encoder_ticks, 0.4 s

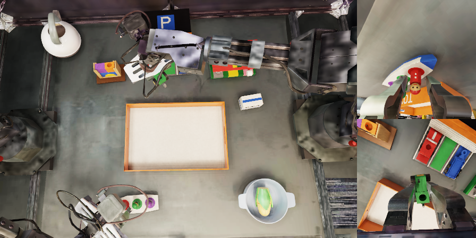R joints -15 33 -23 -10 69 46, 175 50 116, 21 13 -97, 52 -85 0, 20. L joints -50 15 27 40 56 -120, -199 158 37, 34 -39 -86, 71 70 -4, 31. Camera -108 -17 725, 22 1 -98, -4 -100 -2
1878,2421,1791,1934,2831,2575,20,1476,2222,2361,2499,2685,688,31

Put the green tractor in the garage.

1819,2441,1806,1897,2827,2750,10,1476,2222,2361,2499,2685,688,31
